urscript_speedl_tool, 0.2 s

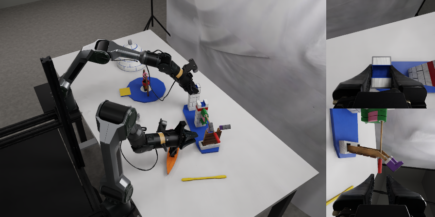R 112 861 750, 91 26 34, 24 -97 9, 24. L 142 875 1057, 63 76 14, 23 -1 -97, 30. Camera 1009, 0 69 73, 100 0 0

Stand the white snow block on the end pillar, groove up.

speedl(in_tool([0.000, 0.000, 0.000, 0.00, 0.00, 0.00]), a=5) # right
rq_move(190) # right
speedl(in_tool([0.002, 0.001, -0.001, 0.00, 0.00, 0.00]), a=5) # left
rq_move(199) # left
